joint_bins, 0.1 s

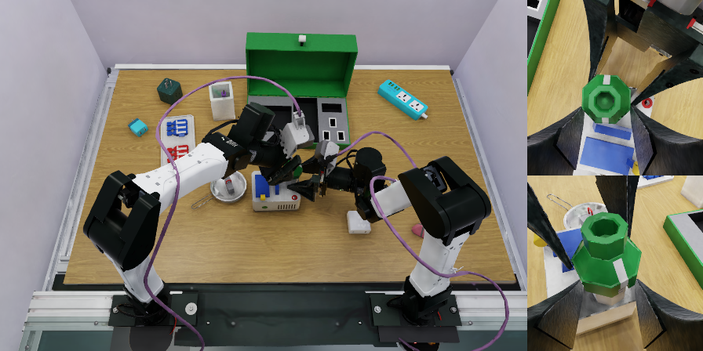R joints 24 107 32 67 -51 -7, 314 -29 82, 27 96 -9, 96 -27 0, 52. L joints -39 97 70 -18 25 24, 313 -11 129, 24 -74 -63, -95 -31 -1, 47. Camera -172 50 947, 49 0 -87, 0 -100 0

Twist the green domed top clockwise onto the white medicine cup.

128 128 128 128 128 128 136 128 128 128 128 128 128 5
